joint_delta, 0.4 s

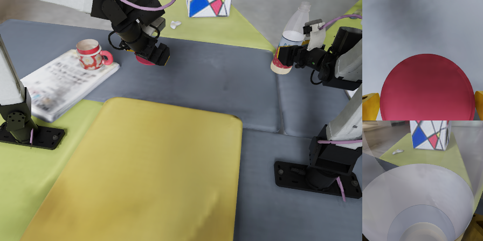R joints -7 91 28 50 -41 -8, 394 -339 147, 81 56 -17, 57 -82 -1, 66. L joints -57 98 75 -40 -25 -29, 279 98 143, 58 -12 -81, -33 -94 -10, 89. Camera -353 -117 558, 66 12 -74, 18 -98 0

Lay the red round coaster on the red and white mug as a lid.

R616389402461434469494 L602347381496427377495
